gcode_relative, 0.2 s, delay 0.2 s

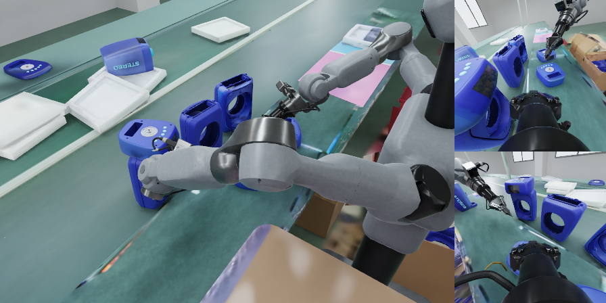R 519 -15 133, 50 57 -66, 70 -71 -8, 0. L 569 181 124, 17 -76 -62, -99 -10 -14, 0. Camera 43 823 888, 43 -64 -64, -83 -56 1

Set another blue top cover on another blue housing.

T1 G91 G1 X-36.8 Y-19.7 Z-19.6 A-0.9 B1.1 C-1.2 S0.0
T2 G91 G1 X3.5 Y-46.2 Z-15.9 A-0.1 B-0.2 C-2.2 S0.0
